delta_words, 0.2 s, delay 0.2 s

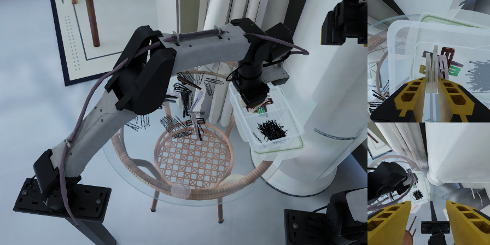R 312 386 439, 7 89 45, 99 -3 -11, 60. L 183 655 508, 20 97 12, 40 3 -92, 19. Camera 695, 0 84 55, 100 0 0

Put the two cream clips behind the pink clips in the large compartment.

R right 0 tipaway 0 close 1 L right 8 up 12 near 2 cw 1 tipright 1 close 3
